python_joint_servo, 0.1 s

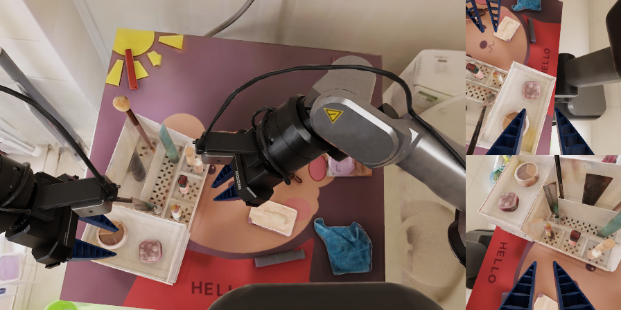R joints -60 -43 46 -97 84 -77 52, 317 24 136, -24 57 -78, 97 15 -19, 20. L joints -22 88 -16 -121 -55 -75 -39, 226 187 202, -19 -62 -76, -96 -4 28, 34. Camera 141 30 862, 31 -4 -95, -1 -100 4
right.servo_j([-1.046, -0.747, 0.811, -1.689, 1.470, -1.343, 0.914])
right.gripper.move(0.020)
left.servo_j([-0.384, 1.528, -0.284, -2.113, -0.953, -1.310, -0.685])
left.gripper.move(0.034)

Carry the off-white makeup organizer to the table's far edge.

right.servo_j([-1.159, -0.672, 0.843, -1.528, 1.471, -1.380, 0.942])
right.gripper.move(0.019)
left.servo_j([-0.711, 1.375, -0.483, -2.167, -1.130, -1.456, -0.933])
left.gripper.move(0.026)
